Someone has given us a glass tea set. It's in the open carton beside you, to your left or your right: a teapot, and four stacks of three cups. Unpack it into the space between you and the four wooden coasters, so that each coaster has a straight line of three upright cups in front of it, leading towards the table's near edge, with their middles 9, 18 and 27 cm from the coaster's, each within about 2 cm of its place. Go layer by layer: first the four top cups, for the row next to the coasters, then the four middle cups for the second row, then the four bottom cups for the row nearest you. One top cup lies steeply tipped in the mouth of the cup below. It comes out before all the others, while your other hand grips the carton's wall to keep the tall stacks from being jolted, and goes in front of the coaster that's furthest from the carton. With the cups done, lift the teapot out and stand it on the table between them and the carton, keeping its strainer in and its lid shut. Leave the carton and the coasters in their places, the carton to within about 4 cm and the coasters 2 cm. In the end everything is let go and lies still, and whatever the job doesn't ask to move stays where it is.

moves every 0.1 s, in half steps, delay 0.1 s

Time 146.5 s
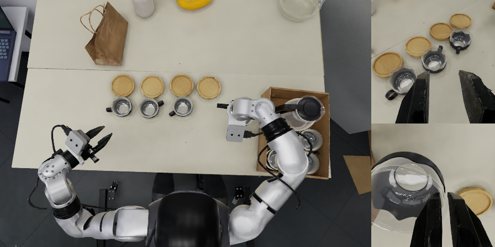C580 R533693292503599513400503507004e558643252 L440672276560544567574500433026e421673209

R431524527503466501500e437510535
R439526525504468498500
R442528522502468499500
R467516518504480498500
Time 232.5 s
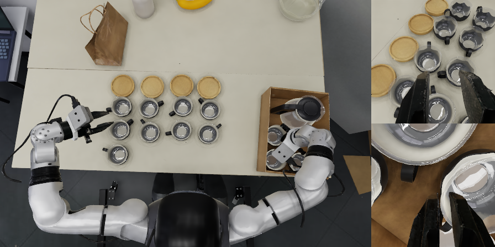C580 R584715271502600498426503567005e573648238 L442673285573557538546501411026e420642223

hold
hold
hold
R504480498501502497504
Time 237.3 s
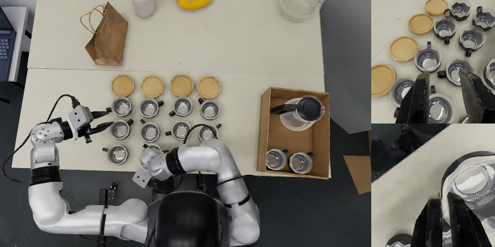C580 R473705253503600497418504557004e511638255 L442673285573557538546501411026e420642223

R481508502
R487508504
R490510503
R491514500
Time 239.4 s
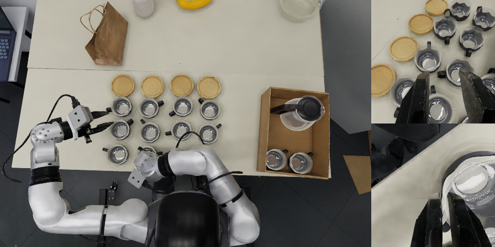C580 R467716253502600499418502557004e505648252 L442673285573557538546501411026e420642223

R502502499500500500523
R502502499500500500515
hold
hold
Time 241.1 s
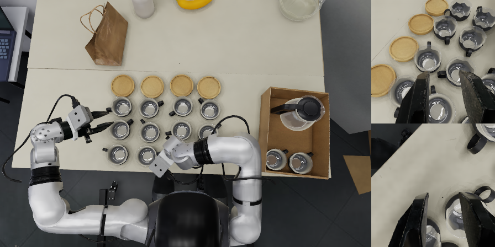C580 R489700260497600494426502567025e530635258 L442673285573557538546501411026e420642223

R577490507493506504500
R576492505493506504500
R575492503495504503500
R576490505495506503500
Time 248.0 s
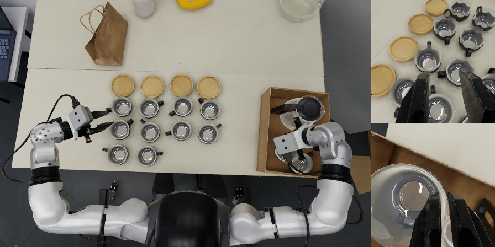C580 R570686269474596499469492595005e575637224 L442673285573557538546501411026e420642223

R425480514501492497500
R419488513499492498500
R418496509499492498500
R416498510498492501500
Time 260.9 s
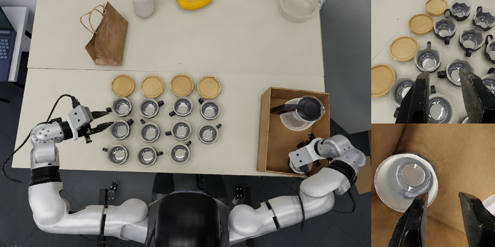C580 R593704261490599495459501591026e575647232 L442673285573557538546501411026e420642223

R507504488
R507506488
R509506487496502495500
R509506487496502495500
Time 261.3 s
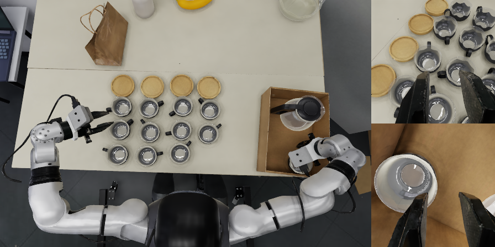C580 R593704261490599495459501591026e575647232 L442673285573557538546501411026e420642223

R508506485495502498500
R508508485493504499500
R507506488495504498500
R508504489
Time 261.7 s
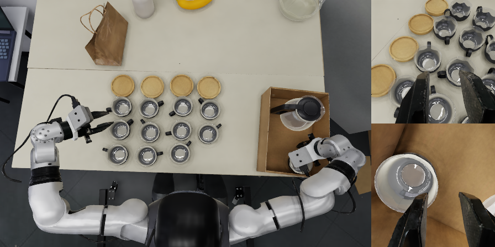C580 R593704261490599495459501591026e575647232 L442673285573557538546501411026e420642223

R509506487495504498500
R511506486495504498500
R507506488
R507504488
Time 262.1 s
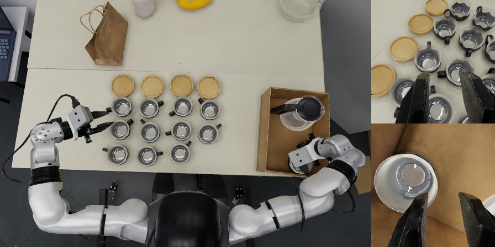C580 R593704261490599495459501591026e575647233 L442673285573557538546501411026e420642223

R506506486494502496500
R509506487494502496500
R509506487494502496500
R509506487495504498500
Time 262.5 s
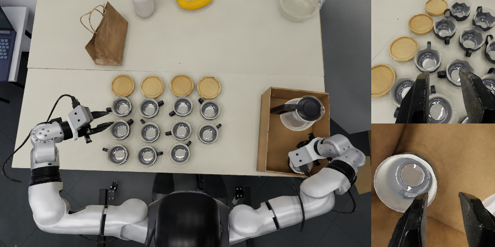C580 R593704261491599495459501591026e575647232 L442673285573557538546501411026e420642223

R507506488
R509506487
R509506487
R507506488
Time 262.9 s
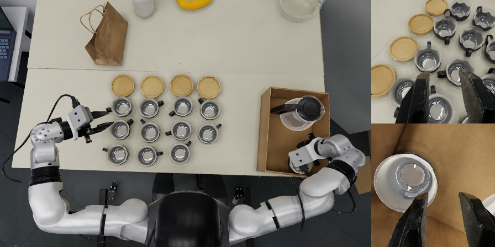C580 R593704261490599495459501591026e575647233 L442673285573557538546501411026e420642223

R507506488
R507506488
R507506488496502497500
R507506488496502497500
R507506488494502496500
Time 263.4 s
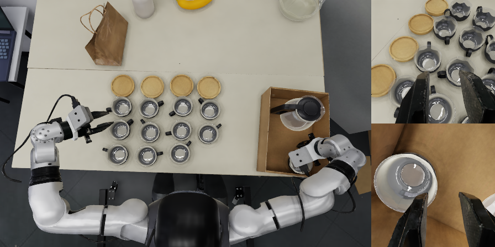C580 R593704261490599495459500591026e575647232 L442673285573557538546501411026e420642223

R508506485494504496500
R509506487495504498500
R508506485495504498500
R507506488495502498500
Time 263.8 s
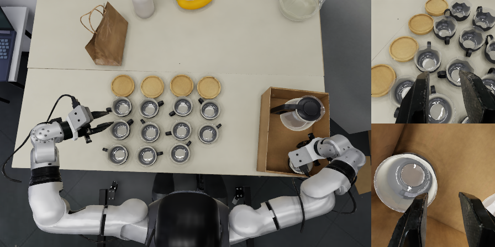C580 R593704261490599495459501591026e575647232 L442673285573557538546501411026e420642223

R507504488495502498500
R508506485494502496500
R509506487495504498500
R515526481492512497500
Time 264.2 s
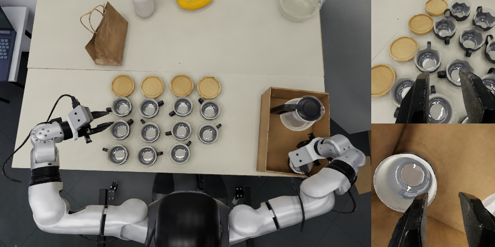C580 R593704261490599495459501591026e575647232 L442673285573557538546501411026e420642223

R517546481491520495500
R517540485493518495500
R514528487494512496500
R512526483494506496500
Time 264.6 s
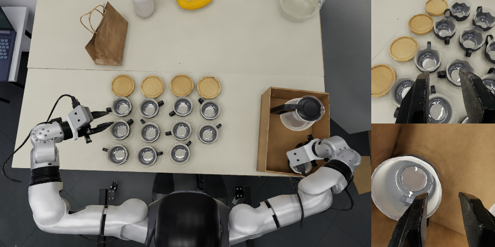C580 R594710260491599493465503594026e575649233 L442673285573557538546501411026e420642223

R512524488
R512528488
R512532483494502496500
R514522487496502495500
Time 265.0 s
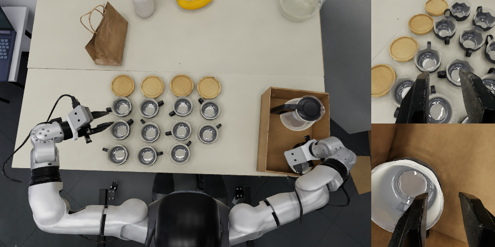C580 R594714260490599493466504594026e575652234 L442673285573557538546501411026e420642223

R511512490
R511506490498504496494
R511506486496504497494
R511504486494504496488
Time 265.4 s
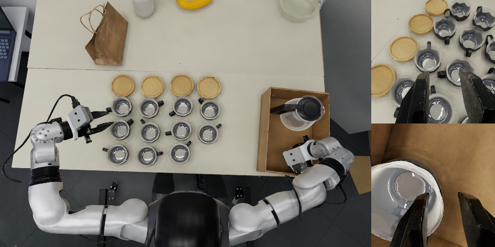C580 R594716260490599494466503594023e574654235 L442673285573557538546501411026e420642223

R511502486496502495488
R510502488496502497490
R510504484495502498493
R512504483494504496495
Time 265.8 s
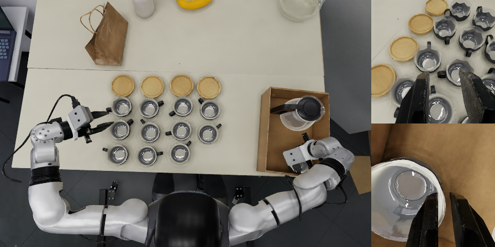C580 R594716260490599493466503594006e574654235 L442673285573557538546501411026e420642223

R509502491496502497495
R509504487
R513504485496502495500
R511482486496502497504
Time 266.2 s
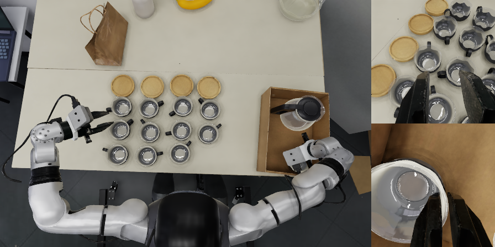C580 R594716260490599493466503594004e574654235 L442673285573557538546501411026e420642223

R513462485496502495500
R504446489494500496500
R491444491492500497500
R480444496492498497500
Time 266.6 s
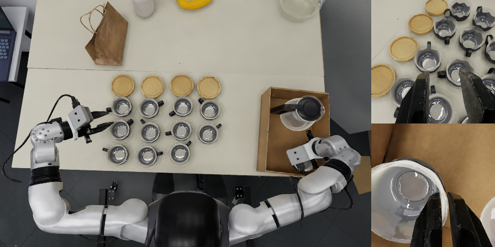C580 R594707262491599496465500594004e575648233 L442673285573557538546501411026e420642223

R473450500492498497500
R462458505493496499500
R456460510493496499500
R450462516496496500500
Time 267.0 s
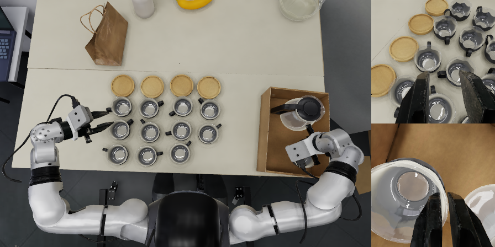C580 R588696265491600497462500593004e575640228 L442673285573557538546501411026e420642223

R444464518496496500500
R441466515498496501500
R436468515498496501500
R433472513498496501500
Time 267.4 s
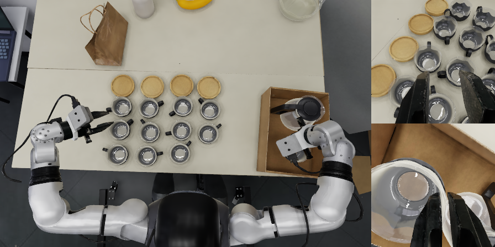C580 R578688269491600498459498591004e575637226 L442673285573557538546501411026e420642223

R429476510498496501500
R423484506498494501500
R421490503496494502500
R420498499496494500500
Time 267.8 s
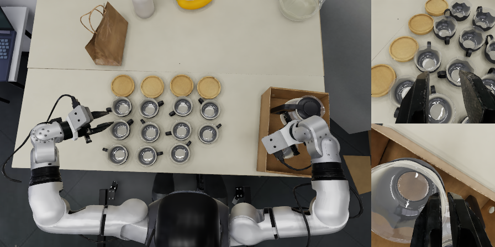C580 R566683272491600499455496589004e574635225 L442673285573557538546501411026e420642223

R417504498496494500500
R418514496496496500500
R420522495495496503500
R424528490495496503500
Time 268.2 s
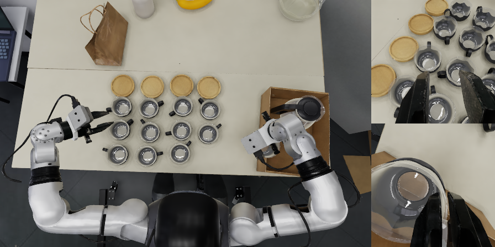C580 R551684272492600498451498587004e573633228 L442673285573557538546501411026e420642223

R426532489494496501500
R428538484494496501500e473484540
R430540483494498501500
R434544479493498499500
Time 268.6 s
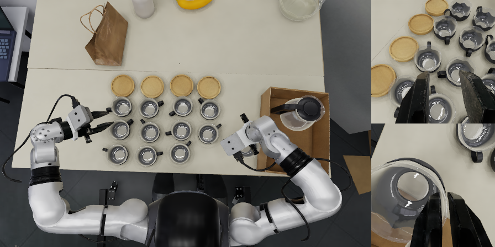C580 R538688271491600497447498585004e569631235 L442673285573557538546501411026e420642223

R438548477492500497500
R438546477493500499500
R437542480496500500500
R437542480496500500500
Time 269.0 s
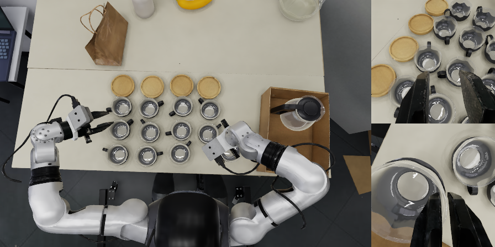C580 R526695268492600494444501583004e562630244 L442673285573557538546501411026e420642223

R441540480496500497500
R463530484
R474528488
R480530490497502499500
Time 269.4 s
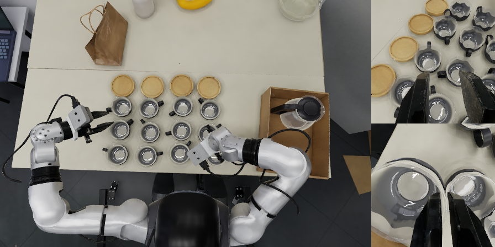C580 R516701265493600493443501582004e554631251 L442673285573557538546501411026e420642223

R477532489
R481528494
R490518498
R496518497497500499500
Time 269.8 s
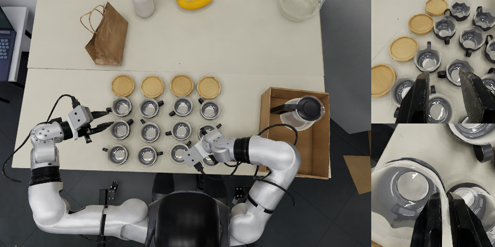C580 R512705264493599493442502581004e550634254 L442673285573557538546501411026e420642223

R499518498
R498522496
R499522498
R501522497
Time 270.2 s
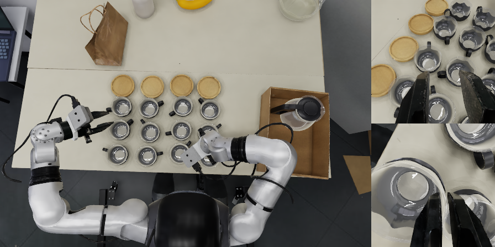C580 R510708263492599492442502581004e549636256 L442673285573557538546501411026e420642223

R504522498
R506516499
R506512499
R506508499
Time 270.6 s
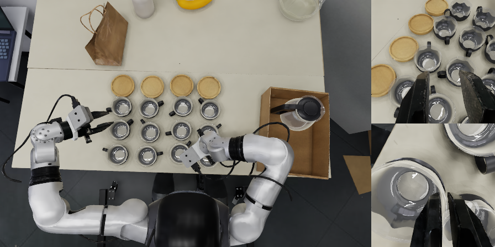C580 R510710263492599492442502581004e548637257 L442673285573557538546501411026e420642223

R505508497
R507508496
R507508496
R507508496
R507508496
R507508496
R507508496
R507508496
R505506497
hold
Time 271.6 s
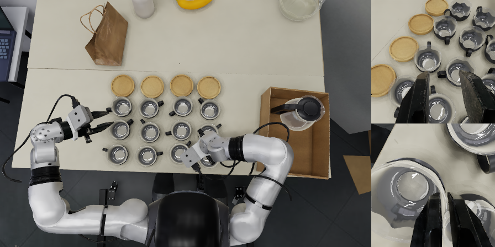C580 R511710263493599491442503581004e548637257 L442673285573557538546501411026e420642223

hold
hold
R500512500
R501522502
R501526502
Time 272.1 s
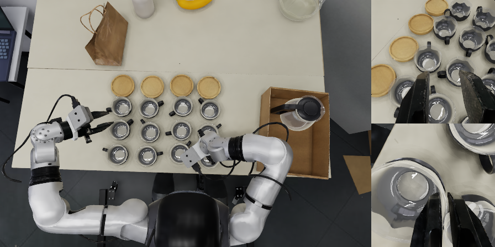C580 R511712263493599491442503581004e548638257 L442673285573557538546501411026e420642223

R502522504
R499516503
R498512501
R498506501
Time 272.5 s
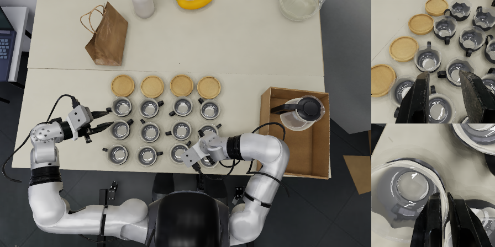C580 R511716263493599491442503582004e547641258 L442673285573557538546501411026e420642223

hold
R500500500502500499523
R499500498502500499523
R501500497500500500515
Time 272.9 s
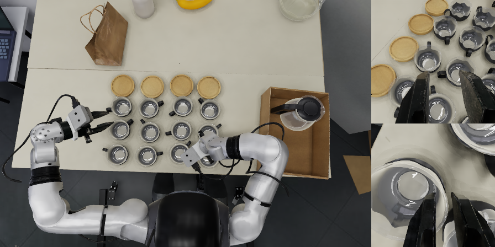C580 R511716264494599492442503582017e547642258 L442673285573557538546501411026e420642223

R500500496
hold
hold
hold
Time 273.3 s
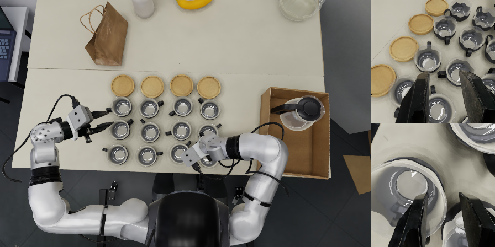C580 R511716264494600493442502582026e547641258 L442673285573557538546501411026e420642223

R501474497
R501448497
R512432507501506493500
R524432513501510488500
R545448525503516483500
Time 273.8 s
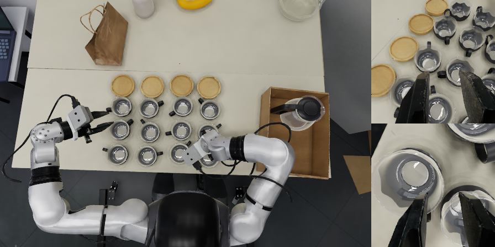C580 R513708265496600494444503583026e549636256 L442673285573557538546501411026e420642223

R557460530502516481500
R566474539501518479500
R571476545504520480500
R571478545506520479516
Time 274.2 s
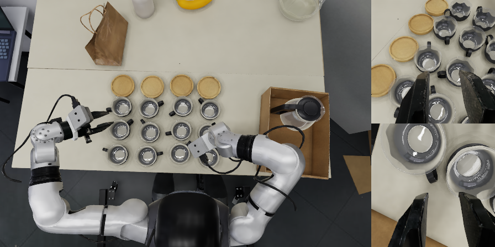C580 R522701270506600494453508588026e551630252 L442673285573557538546501411026e420642223

R574478546507518479515
R574478546507518477508
R576476547507520477500
R576476547507520479500
